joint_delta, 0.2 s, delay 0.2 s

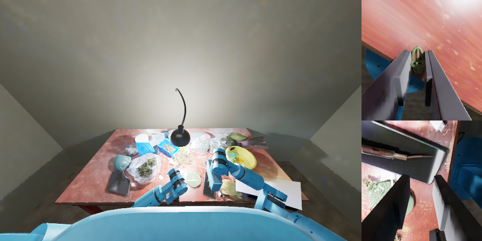R joints 135 -89 30 98 43 -116 -16, 370 -183 102, 1 -1 -100, -100 0 -1, 24. L joints -97 -113 154 -87 3 110 -100, 326 36 14, 0 0 -100, 58 -81 1, 13. Torso joints 291. Base. Camera 53 0 798, 83 0 -55, 0 -100 -1

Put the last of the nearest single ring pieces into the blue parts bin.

R500500500500500500500501 L492506526461501528523493 B500500500
